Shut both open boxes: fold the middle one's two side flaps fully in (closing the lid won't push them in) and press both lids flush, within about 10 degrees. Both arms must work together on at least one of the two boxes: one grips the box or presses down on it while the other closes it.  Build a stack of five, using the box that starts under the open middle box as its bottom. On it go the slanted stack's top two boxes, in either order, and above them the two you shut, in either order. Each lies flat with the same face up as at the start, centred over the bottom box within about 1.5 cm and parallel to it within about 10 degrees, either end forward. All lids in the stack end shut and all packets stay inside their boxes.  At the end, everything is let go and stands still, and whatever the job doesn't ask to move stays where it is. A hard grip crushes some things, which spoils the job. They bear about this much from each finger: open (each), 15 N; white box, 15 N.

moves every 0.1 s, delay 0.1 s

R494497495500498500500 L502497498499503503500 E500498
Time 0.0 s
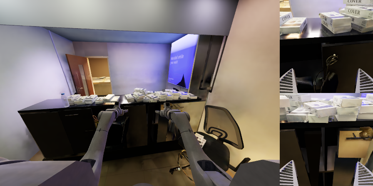C518 R559620443497545589600501503118e553596285 L449617443497544590600501502119e439595287 E500519

R488494490500495500500 L504495496497507506500
R481492483501493500488 L504492494496510509492
R478491480501492500488 L501490494496511511492
R476492478500491500486 L501488493495512513490
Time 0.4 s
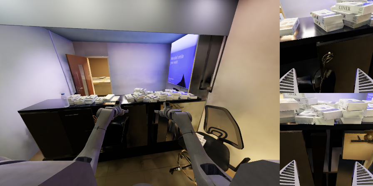C518 R554616439491543590600501509109e555598283 L452615441504548588599509491112e432592289 E500519

R477491478500491500493 L500487493494513514494
R477490478500491500489 L500485493495513514491
R476491478500491500493 L499484493495513514494
R477491478501491500488 L500485493495514514491
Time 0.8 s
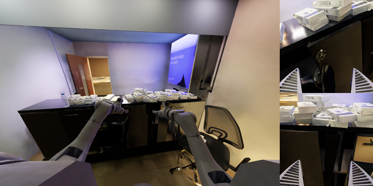C518 R545611431480542588598501521093e559600278 L455612437511556582592525471099e420583295 E500519

R477491478501491500492 L499484494495514513494
R476491478500491500488 L499484494495513513491
R476490478500491500492 L500483494495513513494
R476490478500490500488 L500483494495513513490
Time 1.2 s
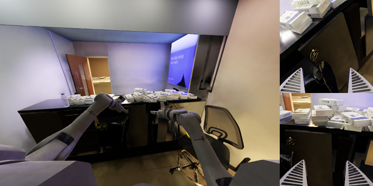C518 R536607423470541586594501533076e563602275 L458608433516565574578537450086e409567301 E500519

R476491478500490500493 L499481495495513513494
R477490478501491500489 L500479496496513513491
R476490478501491500492 L501477497496513513494
R476491478500491500488 L501477498496514513490
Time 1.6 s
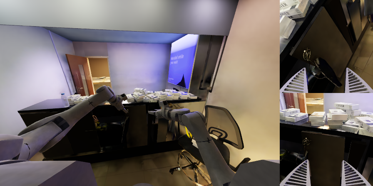C518 R527602415459540582589500545061e567602273 L461606428517575564559544432073e405549308 E500519

R476490478500491500492 L501475499497514513494
R476489478501491500488 L501475499497514513491
R476490478501491500492 L503477498496514513494
R476491478500491500489 L504477498497514512491
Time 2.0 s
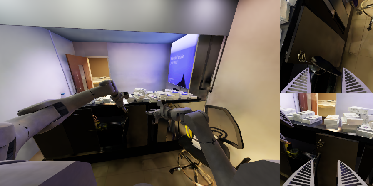C518 R519597408450539578584500554046e570602272 L462602425515582555538547420061e405535312 E500519

R476490478500491500493 L507477497497514512494
R477488478501491500488e514497503 L508480496496514513491e515458510
R477488478501490500492e514497504 L509480496496514513494e518456510
R482490483501492499491 L509473498496515512491
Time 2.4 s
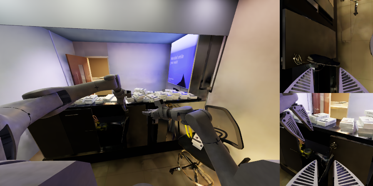C518 R508593398439538570576500566029e574602272 L464597422508589545510544411047e410520317 E500519

R483490485501494500495 L510476496495515512494
R490495491500496500500 L510481495496515512491
R495499496 L510483494496515512494e526461504
R498501499 L509483493495515513491e532455502
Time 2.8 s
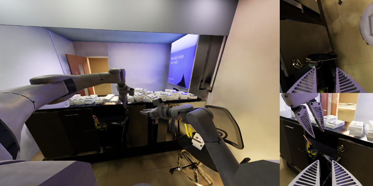C518 R503590394435537566571499571022e576601274 L467592418501593536484535408034e419507320 E500519

R498502498 L511473499497515512494
R498502498 L512475497496515512491
R498502498e508499500 L511480494495515513494e544462496
R499501499e508498500 L512479495496515512492
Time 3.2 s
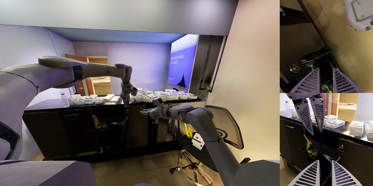C518 R503590394435538566571499571022e576601274 L469588415492595529463524410022e430494321 E500519

R503500502 L513478498497514510495
R500498501 L510484496497512509493
R500498501 L509486496498511508500
L507491498499506505500
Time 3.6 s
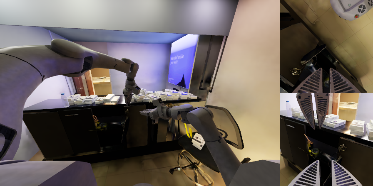C518 R503590393435538565570499571022e578601274 L472582413482595525443511418010e447484319 E500519

L504495499e513495497
L501498499
L502498501
L502499501
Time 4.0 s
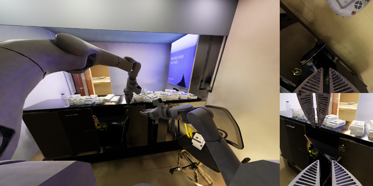C518 R503590393434538565570499571022e578601274 L473580413479595525441508420009e451482318 E500519

hold
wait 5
B505500498
B510500496
B515500494
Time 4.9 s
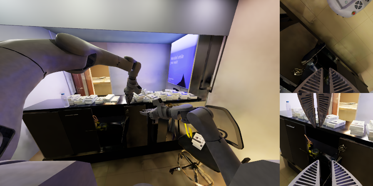C518 R503590393434538565570499571022e578601275 L473580413480595525440508420009e452482318 E500519

B518501493
B520501492
B521501492
B521501492
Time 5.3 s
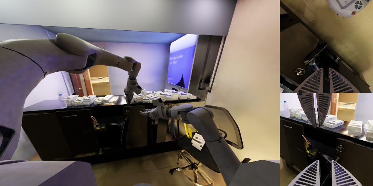C519 R497592390434538565570499571022e572603272 L467582410480595525440508420009e446484315 E500519

B521501492
B521501492
B521501492
B521501492
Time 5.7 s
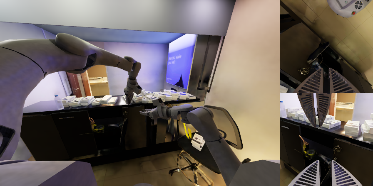C518 R502588394434538565570499571022e577599275 L472579414479595525440508420009e451481319 E500519

B521501492
B522501492
B522501492
B522501492
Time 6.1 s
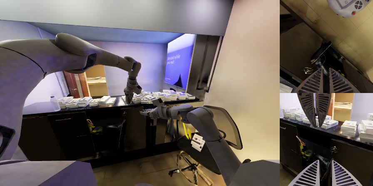C518 R507594396435538565570499571022e582604277 L477584415480595525440508420009e455486320 E500519

B521500492
B521500492
B521500492
B521500492
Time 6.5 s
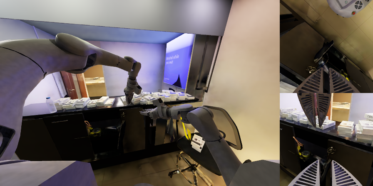C518 R501588396435538566571499571022e575598277 L471578416480595525440508421009e449480321 E500519

B521500492
B522500492
B522499492
B522499491
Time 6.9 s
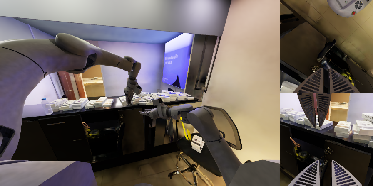C519 R503589394435538566571499570022e577600274 L473579414480595525440508421009e451481319 E500519

B522499491
B521499492
B521499492
B521499492
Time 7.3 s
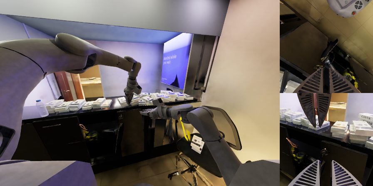C518 R500589391435538566571499571022e574600272 L470580411480595525440508421009e448482316 E500519

B521499492
B522498492
B522498492
B522498492
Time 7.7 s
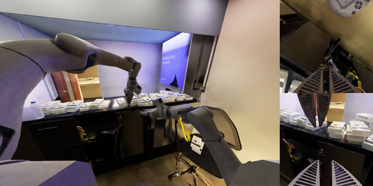C518 R501589395435538566571499570022e574600275 L471580415480595526439508421009e448481321 E500519

B522499492
B521499492
B521499492
B521499492
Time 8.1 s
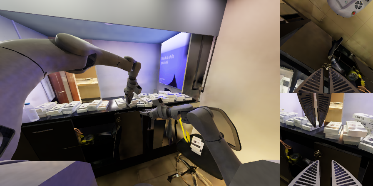C518 R501589396435538566571499571022e575600277 L471579416480595525440508421009e449481321 E500519

B521499492
B522498492
B522498492
B522498492
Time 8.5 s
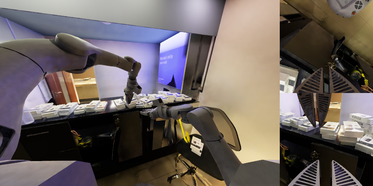C518 R504590395435538566571499570022e578601276 L474580415480595525440508421009e452482321 E500519

B522499492
B522499492
B521499492
B521499492
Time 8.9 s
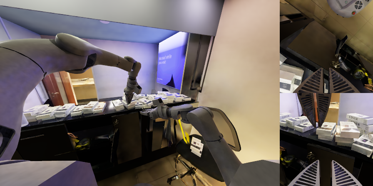C518 R502588396435538566571499570022e576599277 L472578416480595525440508421009e450480322 E500519

B521499492
B522499492
B522498492
B522498492
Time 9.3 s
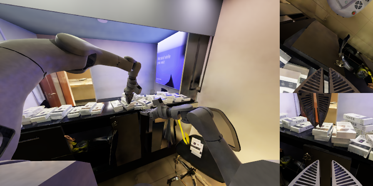C517 R502587398435538566571499571022e577597279 L472577418480595525440508420009e450479323 E500519

B522498492
B522499492
B522499492
B521499492
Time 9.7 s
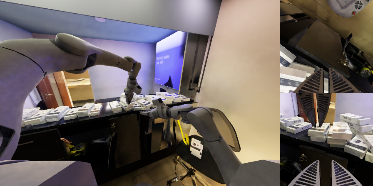C518 R502586397435538566571499571022e576597278 L472576417480595525440508421009e450478322 E500519

B521499492
B521499492
B522499492
B522499491
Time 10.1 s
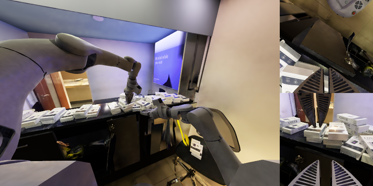C518 R501592393435538566571499570022e575603273 L471583413480595525439508421009e449484318 E500519

B522499491
B522498492
B522498492
B522498492
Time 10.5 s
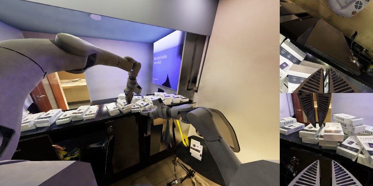C519 R502591399433538564569499573022e579602281 L472581418479595525442508419009e452483322 E500519

B522499492
B521499492
B521499492
B521499492
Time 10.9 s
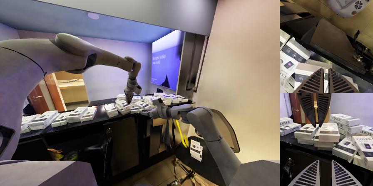C518 R502589397435538566571499570022e576600278 L473580417480595525440508421009e450481322 E500519

B522499492
B522499492
B522499492
B522499492
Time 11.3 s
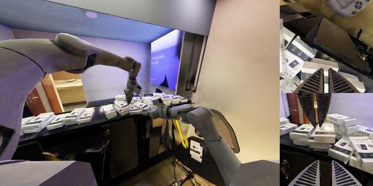C518 R500589398436538566571499570022e573599278 L471579419480595526439508421009e448481324 E500519

B522499492
B522499492
B522499492
B522499492
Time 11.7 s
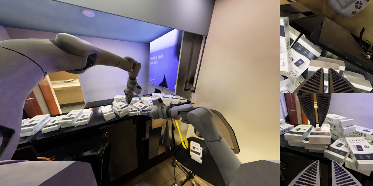C518 R501591397436538566571499570022e574602277 L472581417480595526439508421009e448483323 E500519

B522499492
B522499492
B521498492
B521498491
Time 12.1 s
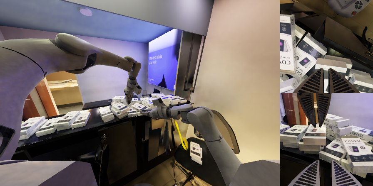C518 R501592399435538566571499571022e576603279 L472582419480595525440508421009e449484324 E500519

B521499492
B522499492
B522499492
B522499492
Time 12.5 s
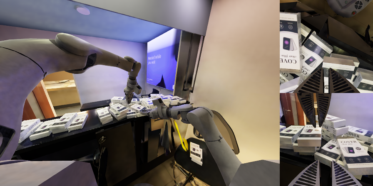C517 R501588396434538565570499571022e576599278 L471579416480595525440508420009e450481321 E500519

B522499492
B522499492
B522499492
B522499492
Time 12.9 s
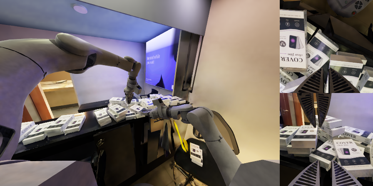C518 R505586397435538566571499570022e578597277 L475577417480595525439508421009e453478322 E500519

B522499492
B522499492
B522499492
B522499492
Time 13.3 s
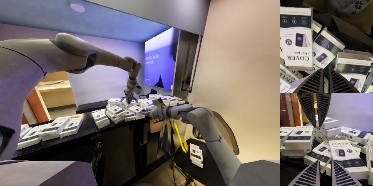C518 R501588399435538566571499570022e575599279 L471579419480595525440508421009e449481324 E500519

B522499492
B522499491
B522499491
B522499492
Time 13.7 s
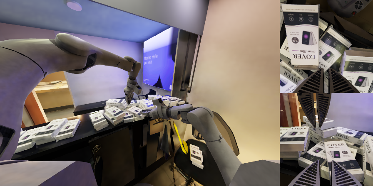C518 R507588395435538566571499571022e581598276 L477578415480595525440508421009e455480320 E500519

B522499492
B522499492
B522499492
B521499492
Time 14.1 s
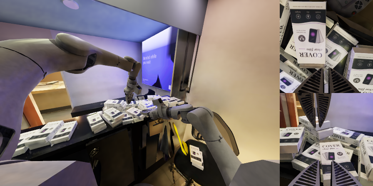C518 R498588400435538566571499571022e572599281 L468579420480595525440508421009e446481325 E500519

B521499492
B521499492
B522499492
B522499492
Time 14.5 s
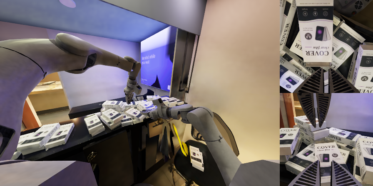C518 R500588395435538566571499570022e573598275 L470578415480595525439508421009e447480320 E500519

B522499492
B517499494
B512499497
B507499498
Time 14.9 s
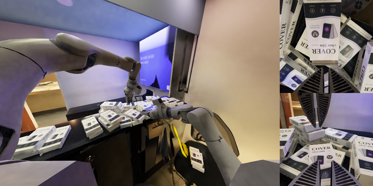C518 R499590390435538566571499571022e574601271 L469581410480595525440508420009e448483315 E500519

hold
hold
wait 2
R495507504 L497508507501502501500
R490513508 L495516515501504502500
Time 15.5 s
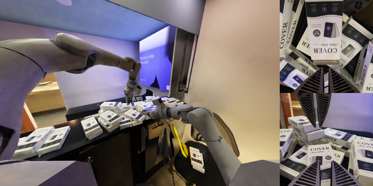C519 R502592397435538566571499570022e576602276 L473582417480594526439509421009e450484322 E500519

R484521513 L492525523502506503500
R481525517501501500500 L491530526503507504500e517519509
R486521513 L491533526503508505500e520521509
R492515507 L496529527503508504500
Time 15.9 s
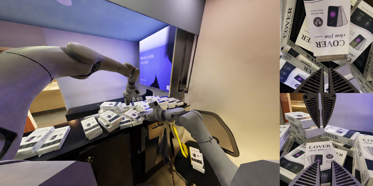C519 R496600402435537567571498570022e573603276 L468591426478592531433508426009e454490325 E500519

R497512503 L495527524502507503500
R499512500 L494526519501506503500
R500508499 L496516510501504502500
R499505499 L499508502
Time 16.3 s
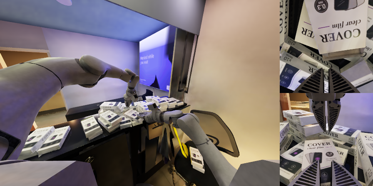C519 R495603403436537567572498570022e573603274 L467600435477590536426508433009e459499328 E500519

R499504499 Le504501500
R499504499 L497498502e505501500
R499504499 L502496502
R499504499 L502497502
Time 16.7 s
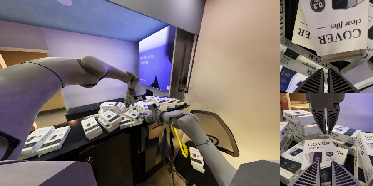C519 R495603403435537567572498570022e573604274 L466602435477590536426507434009e460499328 E500519

R500504499
R500504499
R500504499
R500504499
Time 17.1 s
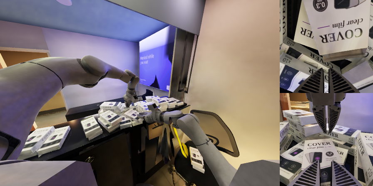C519 R495603403436537567572498570022e573604274 L466601436477590537426508434009e460499328 E500519

R500504499
R500504499
R500504499
R500504499 L497508502500499500491
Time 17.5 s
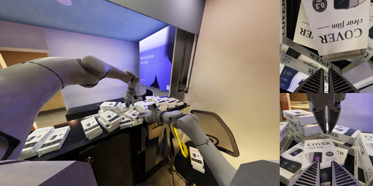C519 R495603403436537567572498570022e573604274 L466601435477590537426508434009e460500328 E500519

R500504499 L494517504500499500491
R500504499 L493525504
R500504499 L493526504
R500504499 L499514498
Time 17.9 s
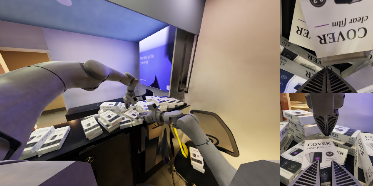C519 R495603403436537567572498570022e573604274 L465606437477590536426508433000e461503329 E500519

R500504499 L505503492
R500504499 L506494491
R500504499 L505493489
R500504499 L507496488
